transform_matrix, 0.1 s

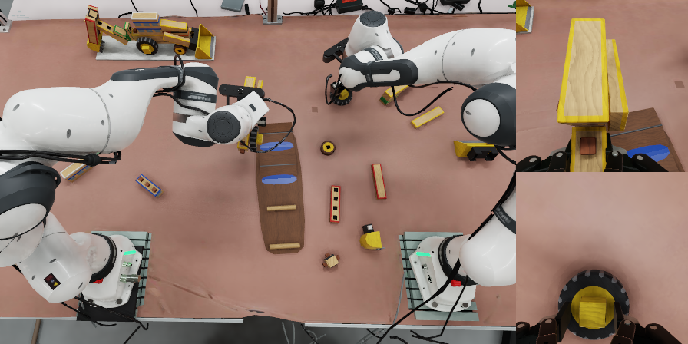R 607 -263 35, 0 0 -100, 56 -83 0, 50. L 424 86 172, 52 -9 -85, -13 -99 3, 32. Camera -49 27 1057, 31 3 -95, 0 -100 -3
right matrix: 0.825 0.565 0.004 0.607 0.565 -0.825 0.003 -0.263 0.005 0.000 -1.000 0.035; gripper: 0.050
left matrix: 0.844 -0.135 0.520 0.424 -0.100 -0.990 -0.094 0.086 0.527 0.027 -0.849 0.172; gripper: 0.032

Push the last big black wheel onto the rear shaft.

right matrix: 0.826 0.564 0.004 0.605 0.564 -0.826 0.002 -0.264 0.005 0.001 -1.000 0.036
left matrix: 0.844 -0.135 0.520 0.424 -0.100 -0.991 -0.094 0.086 0.527 0.027 -0.849 0.172; gripper: 0.000
